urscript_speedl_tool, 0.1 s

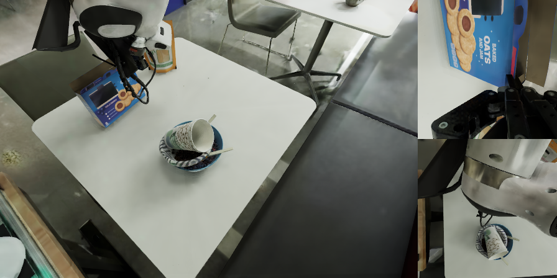R -268 405 580, -48 79 37, -63 -61 48, 3. Camera 568, 0 83 56, 100 1 0

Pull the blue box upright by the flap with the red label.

speedl(in_tool([-0.003, -0.021, -0.010, 0.00, 0.00, 0.00]), a=5)
rq_move(255)
